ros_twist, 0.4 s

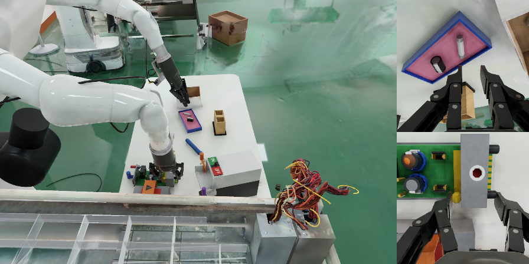R 463 -84 37, 2 26 -97, 100 3 3, 54. L 483 375 73, 42 -15 -90, 37 93 2, 23. Camera 623 -801 876, -5 77 -64, 100 6 -1

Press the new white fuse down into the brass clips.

right_twist: {linear: {x: 0.000, y: 0.000, z: 0.000}, angular: {x: 0.00, y: 0.00, z: 0.00}}
right_gripper: {position: 0.042}
left_twist: {linear: {x: 0.002, y: -0.022, z: -0.025}, angular: {x: -0.08, y: -0.12, z: 0.10}}
left_gripper: {position: 0.023}
